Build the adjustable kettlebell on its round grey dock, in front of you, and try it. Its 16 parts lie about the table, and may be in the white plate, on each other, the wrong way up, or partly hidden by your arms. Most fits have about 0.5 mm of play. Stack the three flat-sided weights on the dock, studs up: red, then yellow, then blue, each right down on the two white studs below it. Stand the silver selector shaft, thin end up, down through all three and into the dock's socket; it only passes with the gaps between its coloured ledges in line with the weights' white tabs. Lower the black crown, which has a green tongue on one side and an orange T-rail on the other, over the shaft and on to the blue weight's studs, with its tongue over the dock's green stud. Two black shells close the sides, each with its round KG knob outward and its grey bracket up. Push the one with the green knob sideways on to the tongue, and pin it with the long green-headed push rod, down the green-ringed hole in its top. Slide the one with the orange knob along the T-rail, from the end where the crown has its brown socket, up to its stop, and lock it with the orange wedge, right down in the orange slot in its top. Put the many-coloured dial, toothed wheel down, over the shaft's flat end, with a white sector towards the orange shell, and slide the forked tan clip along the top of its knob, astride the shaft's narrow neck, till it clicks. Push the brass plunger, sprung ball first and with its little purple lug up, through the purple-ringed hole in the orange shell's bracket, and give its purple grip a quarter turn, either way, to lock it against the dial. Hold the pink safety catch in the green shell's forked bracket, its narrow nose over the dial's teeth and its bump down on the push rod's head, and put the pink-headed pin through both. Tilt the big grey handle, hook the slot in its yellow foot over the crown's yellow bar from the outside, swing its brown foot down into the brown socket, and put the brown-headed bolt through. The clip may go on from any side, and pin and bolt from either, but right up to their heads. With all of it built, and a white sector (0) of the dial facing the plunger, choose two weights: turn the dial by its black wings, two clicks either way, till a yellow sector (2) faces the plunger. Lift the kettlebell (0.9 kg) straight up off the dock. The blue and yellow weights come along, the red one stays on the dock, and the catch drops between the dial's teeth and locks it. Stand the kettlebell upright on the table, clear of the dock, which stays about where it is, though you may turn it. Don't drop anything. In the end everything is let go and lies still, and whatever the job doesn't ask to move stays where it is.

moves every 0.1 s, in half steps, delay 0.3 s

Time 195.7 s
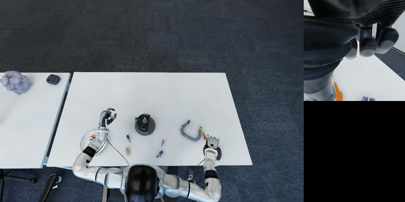C561 R598749310489597521530483594048e574706241 L447712344587502550458447574018e415711269

R553554457468510466500 L494506498
R538554468481506479500 L494506498
R525536478489504491500 L496506498
R517512487496502492500 L496504498
